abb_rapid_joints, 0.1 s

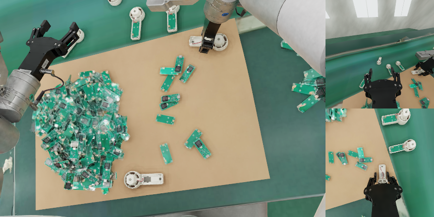R joints 66 24 -94 -57 27 26 50, 496 -80 33, 3 34 -94, 100 -8 0, 37. L joints 21 13 1 -119 -13 23 -2, 458 210 199, 95 -16 -29, -15 -99 3, 71. Camera 147 -198 701, 24 29 -93, 8 -96 -28
T_ROB_R: MoveAbsJ [66.1,24.2,-94.1,-57.3,27.4,25.6,50.0], vmax, fine, tool0;
T_ROB_R: g_MoveTo 36.8;
T_ROB_L: MoveAbsJ [21.4,13.2,1.3,-118.9,-13.2,23.0,-2.4], vmax, fine, tool0;
T_ROB_L: g_MoveTo 70.6;

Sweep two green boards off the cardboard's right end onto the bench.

T_ROB_R: MoveAbsJ [68.6,26.7,-92.7,-63.9,28.6,28.1,50.6], vmax, fine, tool0;
T_ROB_R: g_MoveTo 37.4;
